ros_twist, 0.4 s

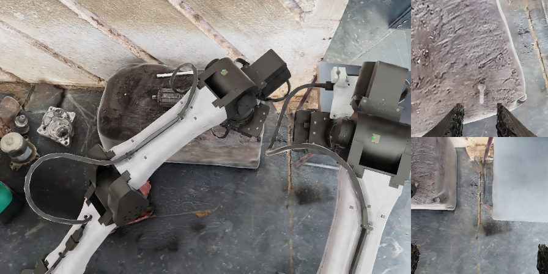R 271 -270 318, 48 2 -88, -1 -100 -2, 94. L 351 -129 182, 26 -12 -96, -36 -93 2, 28. Camera -55 -81 963, 42 3 -91, 7 -100 0

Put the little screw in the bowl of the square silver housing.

right_twist: {linear: {x: 0.000, y: 0.000, z: 0.000}, angular: {x: 0.00, y: 0.00, z: 0.00}}
right_gripper: {position: 0.094}
left_twist: {linear: {x: 0.000, y: -0.001, z: -0.024}, angular: {x: 0.03, y: 0.04, z: -0.01}}
left_gripper: {position: 0.028}
